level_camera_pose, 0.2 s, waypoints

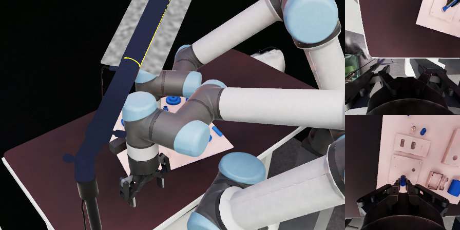R -77 861 954, 0 100 0, 79 0 61, 14. L -71 775 667, 1 100 0, 75 -1 66, 85. Camera 925, 0 61 79, 100 1 0
R481715489500600500579500561014 L482694417501600500575499566085

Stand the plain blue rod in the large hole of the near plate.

R481716489500600500581500558000 L482694417501600500576499565085
